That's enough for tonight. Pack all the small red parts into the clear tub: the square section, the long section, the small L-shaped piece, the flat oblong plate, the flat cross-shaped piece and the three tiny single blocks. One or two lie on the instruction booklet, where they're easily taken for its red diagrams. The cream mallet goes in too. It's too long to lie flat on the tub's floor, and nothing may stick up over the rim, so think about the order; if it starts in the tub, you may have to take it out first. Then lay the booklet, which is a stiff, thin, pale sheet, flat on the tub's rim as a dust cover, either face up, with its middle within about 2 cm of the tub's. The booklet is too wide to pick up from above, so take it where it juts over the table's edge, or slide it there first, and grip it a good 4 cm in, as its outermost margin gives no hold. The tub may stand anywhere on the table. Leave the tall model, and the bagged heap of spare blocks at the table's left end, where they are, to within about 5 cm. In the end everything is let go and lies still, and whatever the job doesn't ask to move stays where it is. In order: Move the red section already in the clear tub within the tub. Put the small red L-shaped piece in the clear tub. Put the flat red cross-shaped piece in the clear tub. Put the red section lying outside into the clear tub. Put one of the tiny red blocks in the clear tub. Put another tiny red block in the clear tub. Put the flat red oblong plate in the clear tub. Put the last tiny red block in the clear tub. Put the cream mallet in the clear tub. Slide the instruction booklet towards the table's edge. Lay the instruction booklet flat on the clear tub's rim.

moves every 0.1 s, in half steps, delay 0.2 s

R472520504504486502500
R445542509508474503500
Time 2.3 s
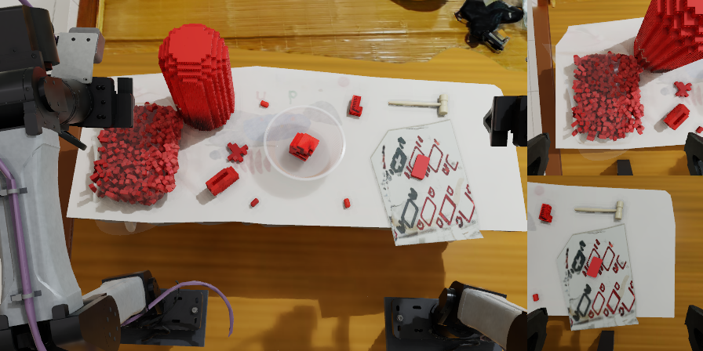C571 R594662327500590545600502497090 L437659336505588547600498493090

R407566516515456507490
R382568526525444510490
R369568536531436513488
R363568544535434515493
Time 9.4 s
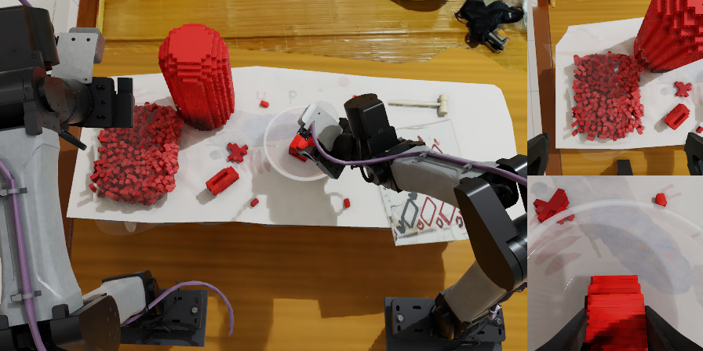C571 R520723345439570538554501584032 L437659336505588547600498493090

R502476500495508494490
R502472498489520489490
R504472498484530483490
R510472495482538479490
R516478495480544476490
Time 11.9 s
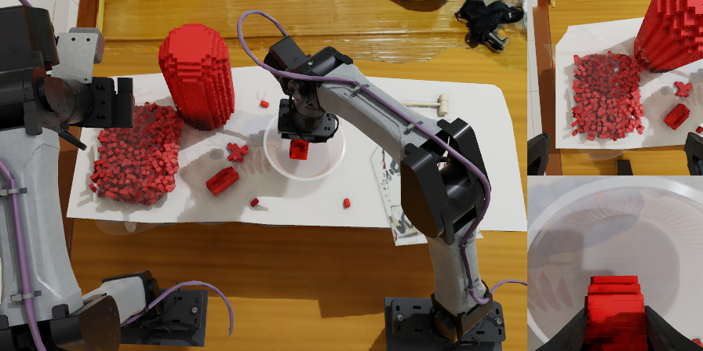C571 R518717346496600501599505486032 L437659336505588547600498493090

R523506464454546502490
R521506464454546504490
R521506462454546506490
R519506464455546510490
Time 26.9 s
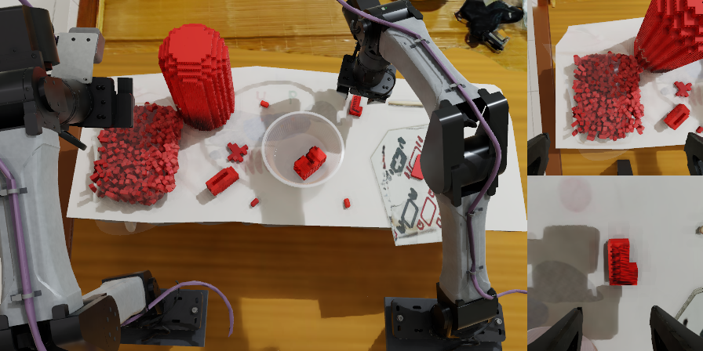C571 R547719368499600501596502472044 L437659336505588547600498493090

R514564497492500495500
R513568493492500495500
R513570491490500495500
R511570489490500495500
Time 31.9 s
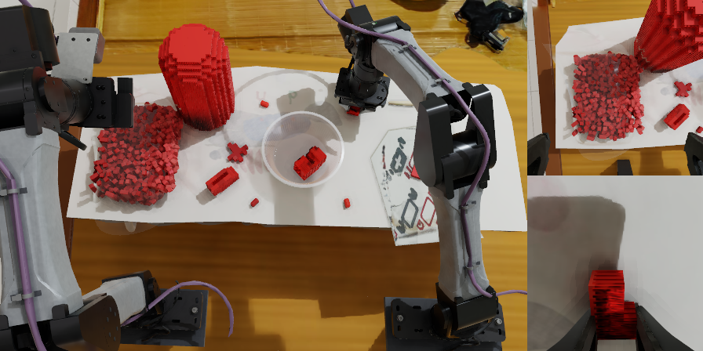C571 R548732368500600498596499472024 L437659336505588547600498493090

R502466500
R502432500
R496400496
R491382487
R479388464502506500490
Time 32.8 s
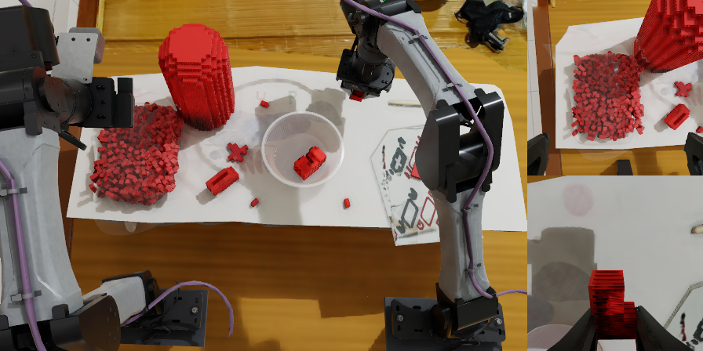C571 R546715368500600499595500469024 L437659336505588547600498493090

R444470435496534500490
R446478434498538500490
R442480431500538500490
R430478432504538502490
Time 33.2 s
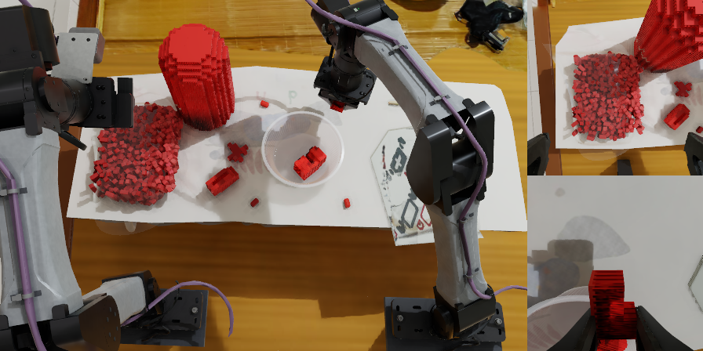C571 R536711359501600497591497458024 L437659336505588547600498493090

R424478434508536503490
R428480438508538505490
R431484440508542505490
R431488442508544505490
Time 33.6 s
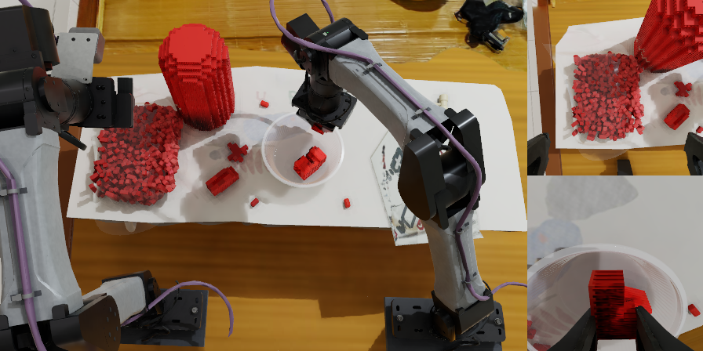C571 R525713348503600494584494445024 L437659336505588547600498493090

R439488449508542505490
R441498449508536505490
R444506451508532505490
R457520462506524505490
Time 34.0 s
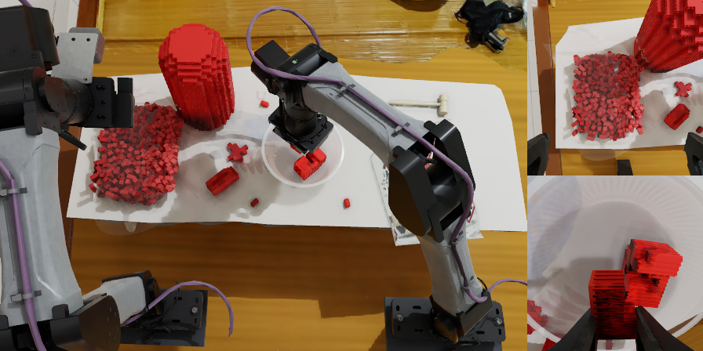C571 R515715339504600495573494432024 L437659336505588547600498493090

R468528475507516507490
R483518487507510507490
R490520495506508505490
R490518499505506506490
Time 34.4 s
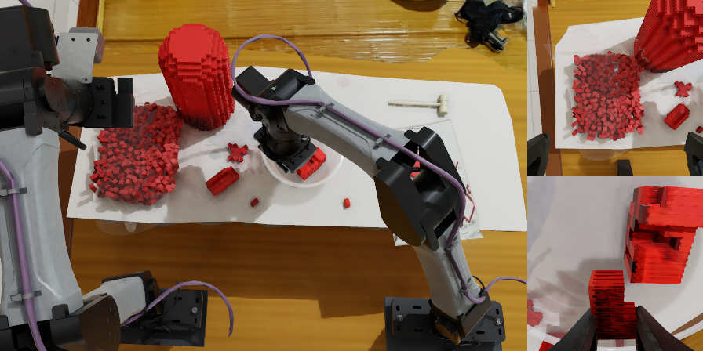C571 R509721333503600496567495426024 L437659336505588547600498493090

R494522499505504506490
R497524494
R499524492
R497520494
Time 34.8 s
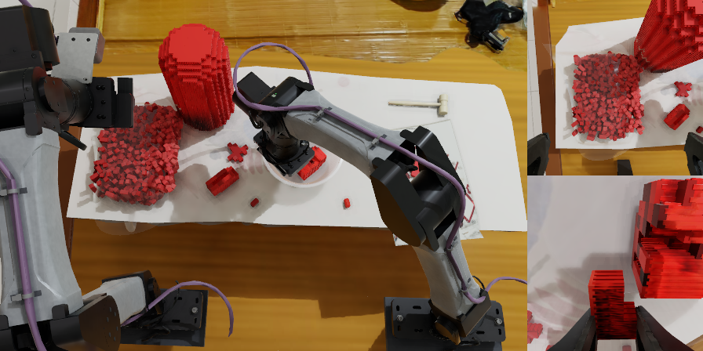C571 R508725334501600498566497425024 L437659336505588547600498493090

R500518496
R501522494
R503524492
R503524492
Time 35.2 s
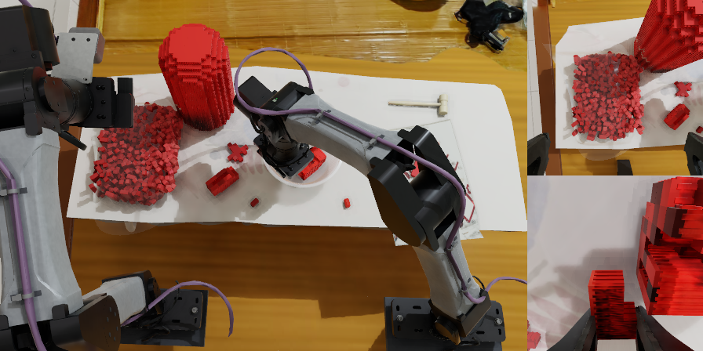C571 R508728334500600499566499425024 L437659336505588547600498493090

R505520490
R505516490
R505512490
R505510490
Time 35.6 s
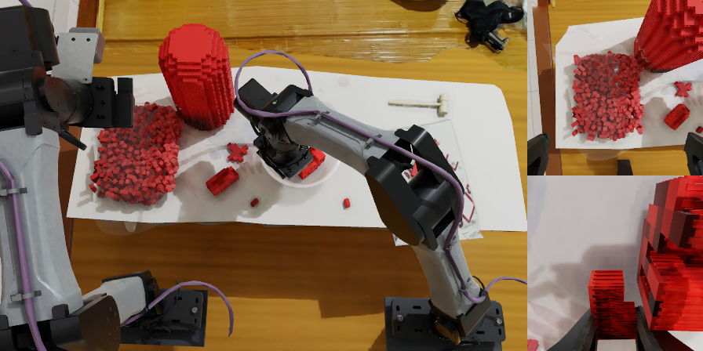C571 R507730334500600500566500425024 L437659336505588547600498493090

R505510490
R505510490
R505510490
R505510490
R505510490
R505510490
R503506492
R501502494
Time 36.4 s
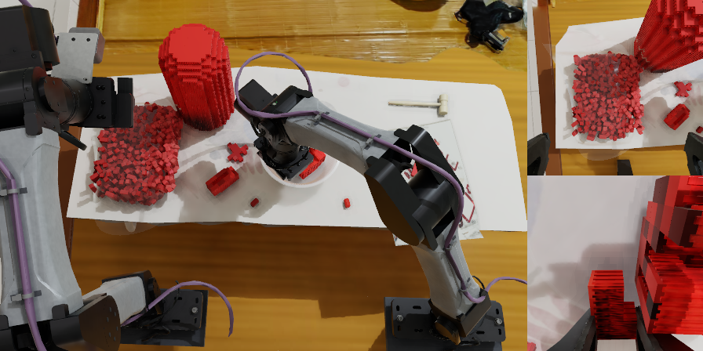C571 R508731334500600499566499425024 L437659336505588547600498493090

hold
hold
hold
hold
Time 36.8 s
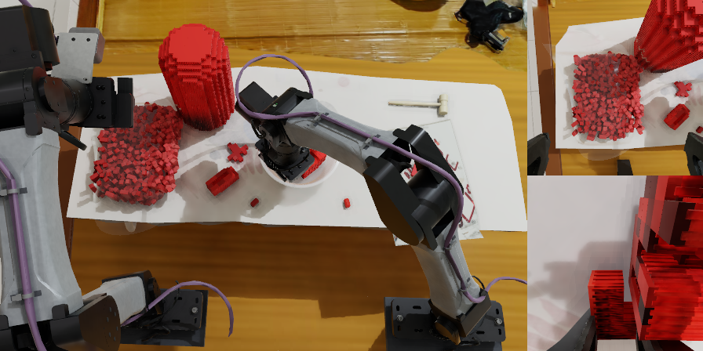C571 R508731333501600498565498424024 L437659336505588547600498493090

hold
R500498498500500500514
R500498498500500500511
R500498498500500500510
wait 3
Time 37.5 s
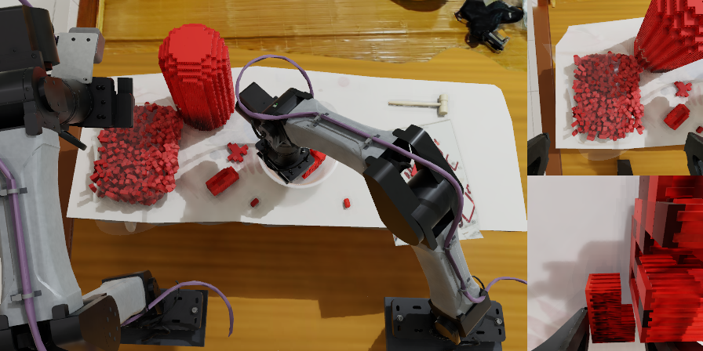C571 R508732333501600498565498424034 L437659336505588547600498493090

R498490500
R498484500
R498472500
R498460500
R498434502
R497412506
R515416511502502504507
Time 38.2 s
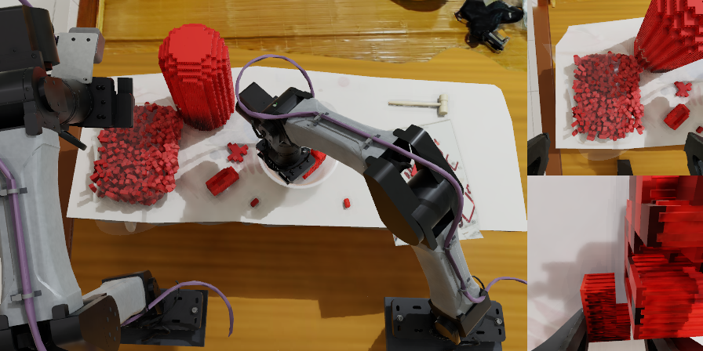C571 R509731332502600497565496424034 L437659336505588547600498493090

R535426513504504504507
R553448513502504504513
R562468519502504502510
R556482515502502502505
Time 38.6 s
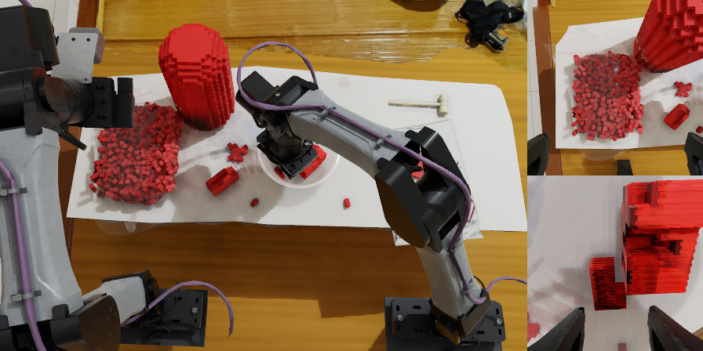C571 R510723333501600497564497423043 L437659336505588547600498493090

R535494511
R517498509504496504500
R505496512506496505500
R499490514509496507500
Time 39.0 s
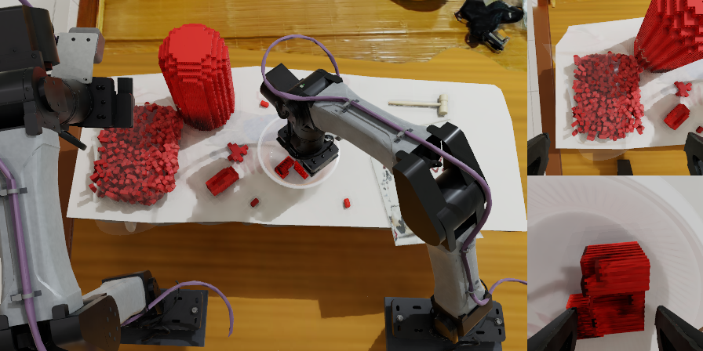C571 R520724334503600495561494421050 L437659336505588547600498493090

R499492514508496505500
R497492512506496505500
R497494512506498505500
R497498512506498505500
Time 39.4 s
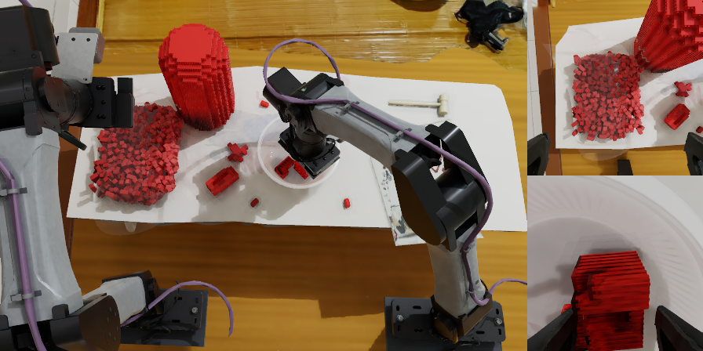C571 R520726334503600495561494421050 L437659336505588547600498493090

R499502510506498503500
R499498510504498504500
R499494510504498504500
R499492510
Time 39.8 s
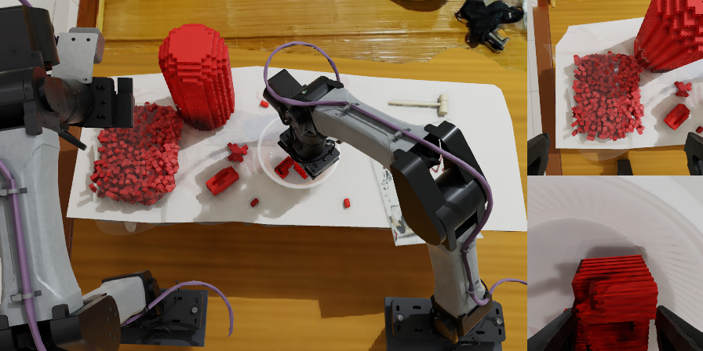C571 R520728335502600496562496421050 L437659336505588547600498493090

R501492508
R501492508
R501490508
R501490508
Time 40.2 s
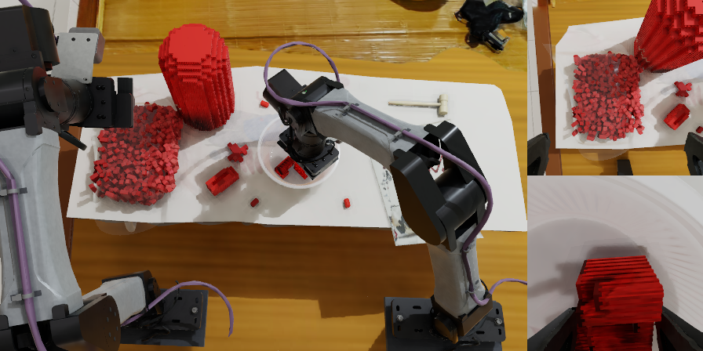C571 R520728335501600497562497421050 L437659336505588547600498493090

R501492506
R501492506
R501492508
R501492508
R501490506
R501490506
R501492508
R501492506
R501490506
R501490508
R501492508
R501492506
R501492506
R501490506
R501490506
R501490506
R501492506
R501492506
R501492506502498502460
R501492506502498502460
R501492506502498502468
R501492506502498502468
R501490506502498502468
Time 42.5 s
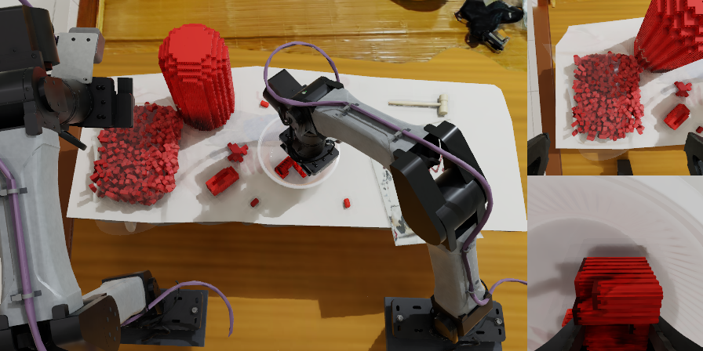C571 R520728335501600497562497422032 L437659336505588547600498493090

R501488506
R501486506
R496484500
R494482497
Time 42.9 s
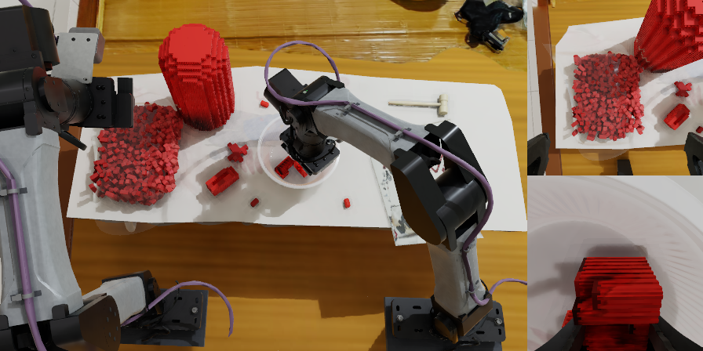C571 R520728335501600497563497422032 L437659336505588547600498493090

R491482491
R489482485
R491482487
R491484485
R486484483
R486488483
R487490487
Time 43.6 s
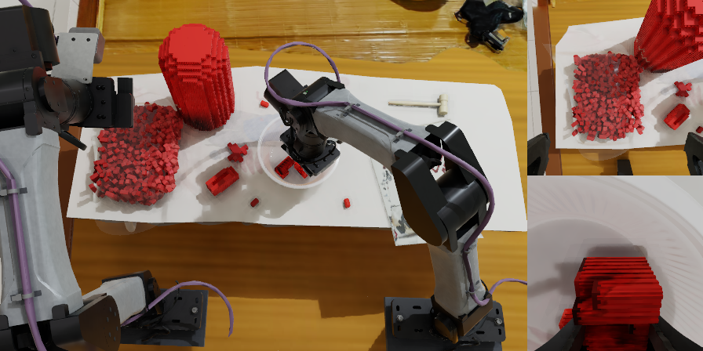C571 R520728334502600496563496422032 L437659336505588547600498493090

R487492491
R490494495
R490494495
R490494495
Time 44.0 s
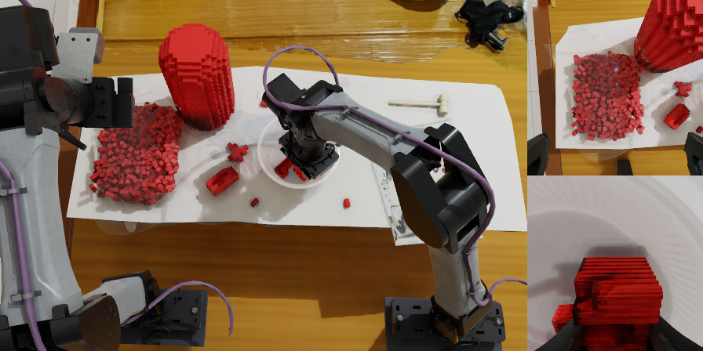C571 R520728333502600496562496422032 L437659336505588547600498493090

R490494495
R490494495
R490494495
R490494495
R494494497
R498494498
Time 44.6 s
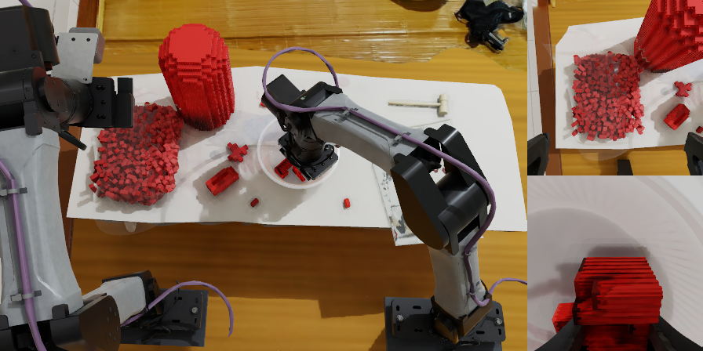C571 R519728333501600497562497422032 L437659336505588547600498493090

R500494500
R500494500
R500494500
R500494500
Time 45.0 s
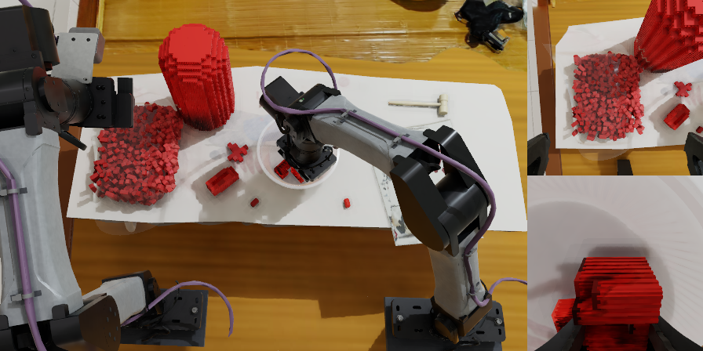C571 R518728332501600497563497422032 L437659336505588547600498493090

R500494502
R500494500
R500494502
R500494502
R500496502
R500496502
R500494502
R500494502
R502496502
R500494502
R500494502
R500496502
R500494502
R500494502502502500514
R500494502502502500510
R502496502502500500509
R502496502
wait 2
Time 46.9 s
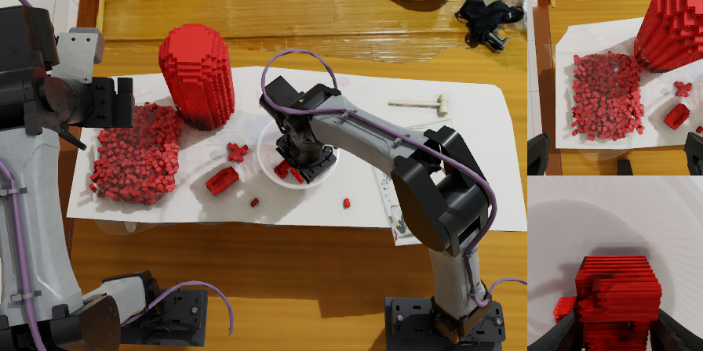C571 R518727332501600498562498422042 L437659336505588547600498493090

hold
R502492502
R500486502
R502474502 L522518494495516506500
R502464502 L543534488491532513500
R506438501 L570560478484554521500
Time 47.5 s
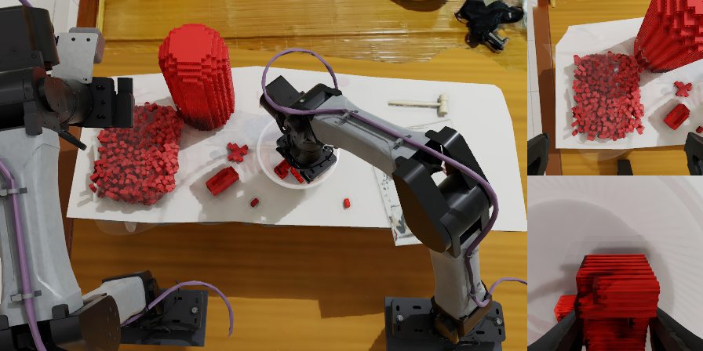C571 R518727332500600498562498422042 L437659336505588547600498493090

R510416501 L584572471482568528500
R532410495506490499500 L590576470483576532500
R555414485510480497500 L590576472483580534500
R580432477520454494500 L585576483483582536500
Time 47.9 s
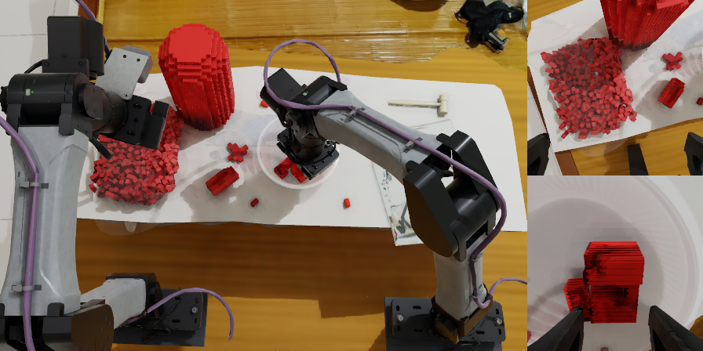C571 R518719332499600499562500422042 L449669333509593535594504465090

R600452475529436489500 L580582491481584536500
R617468478537422489500 L573592504479582538494
R616470490543414492500 L571594510479582538494
R616470498550408494500 L567600526479584536483
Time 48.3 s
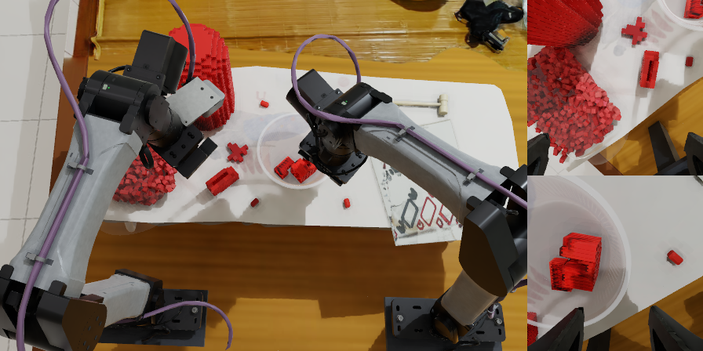C571 R530707325498600508577507437042 L465681329507597521568511427089

R612466500552404494500 L566604540479586536486
R608466499553402491500 L555602557481586534479
R604466497551398492500 L552590572483586530486
R600468491549396492500 L538574565486578525485
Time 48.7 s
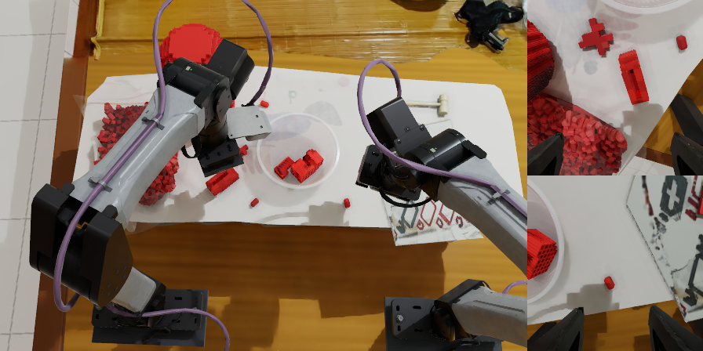C571 R552702319492596527595516474042 L477699333495600505529506405068

R597468486547392490500 L525566552488570523492
R585470481547388492500 L507564530491548517495
R578472473545384492500 L498566520495530510500
R562476471540390495500 L489568513497516506500
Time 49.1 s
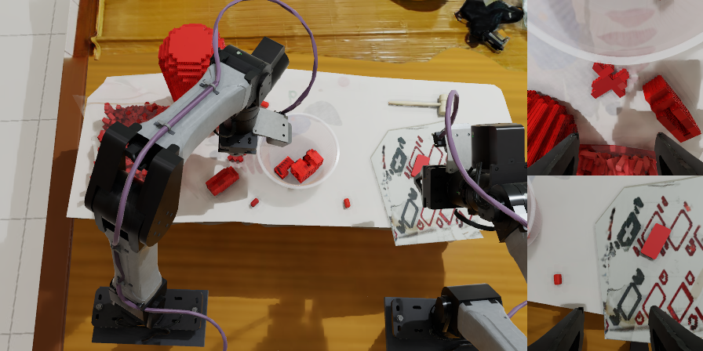C571 R573697317482588545598514513042 L484713343485599501493501400050

R554472471540396499500 L482576506496510504500
R527466486536416501500 L484558499494506505500
R504464496534438503500 L486536499494504505500
R484472501526456504500 L490516499496502504500
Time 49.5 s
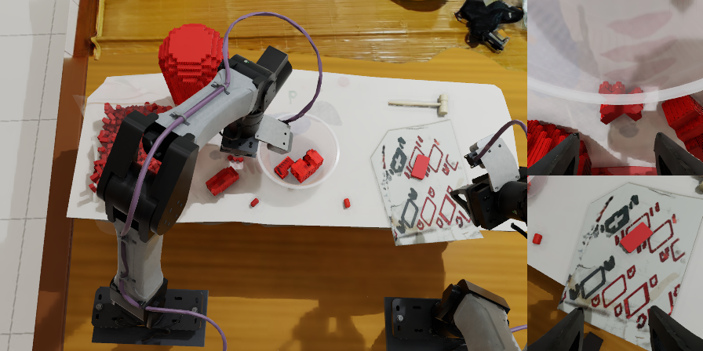C571 R587697312468584544588508548042 L485722345484599503484500401049

R480478506517474507500 L489512493494502505500
R487482509511486507500 L489512491495502506500
R493484511509492507500 L487512489493502507500
R495484510507494507500 L487512487493502507500
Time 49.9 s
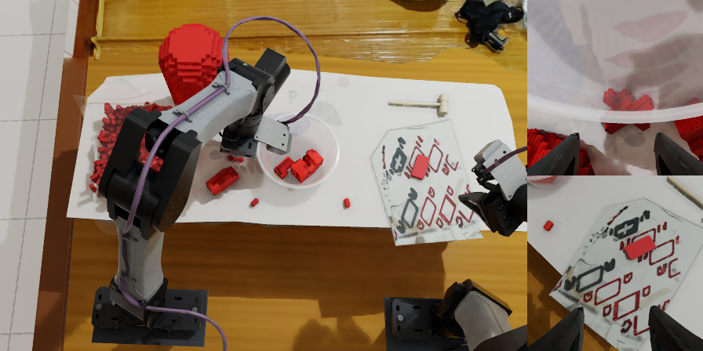C571 R587695311460580545576501565042 L485724347485599504483502401049

R495484510507496507500 L487512487493502507500
R495484510505496508500 L487512487493500507500
R497484512505498508500 L487512485493500507500
R497484512505498508500 L487512485491500507500
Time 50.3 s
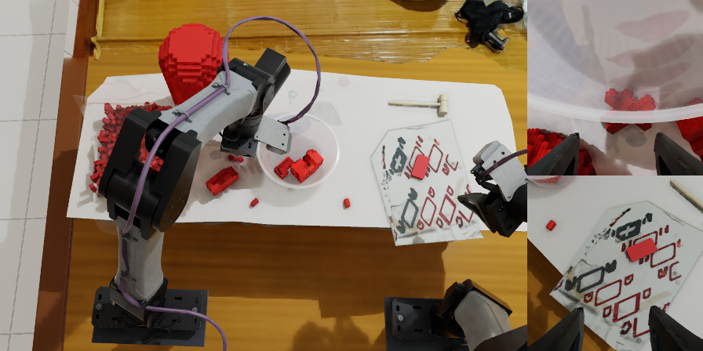C571 R586694311459580545575500567042 L485724347485599505483502402049

R499484512505498508500 L487512485491500507500
R499484512505498508500 L487512485491500507500
R497486512505498508500 L487512485491500507500
R497486512505498508500 L487512485491500507500
R497486512505500508500 L489510487492500505500
R499486512505500508500 L489506489494500505500
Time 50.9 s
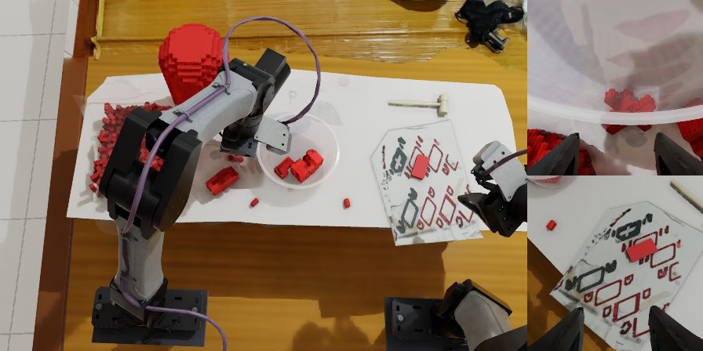C571 R586694311459580545574500567042 L484724347484599504483501401049

R499486512505500508500 L493502493
R499486512505500508500 L494502495
R497486512505498508500 L494500495
R497486512505498508500 L494502495
R497488510505498508500 L494502495
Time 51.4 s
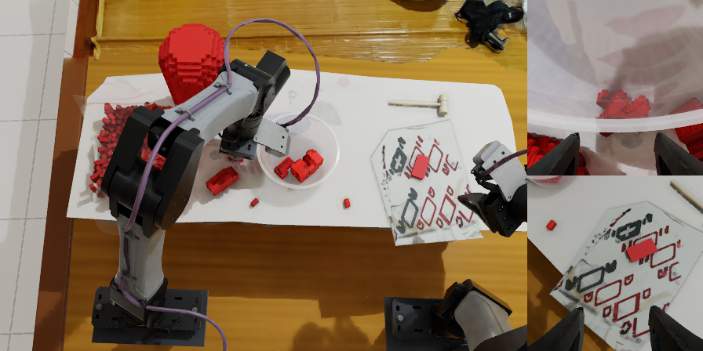C571 R586694311459579545574500567042 L484725346483598502483499401049

R497490508503500506500 L495502494
R499490508503500506500 L495500494
R499492508503500506500 L494502495
R501492508503500506500 L495512494
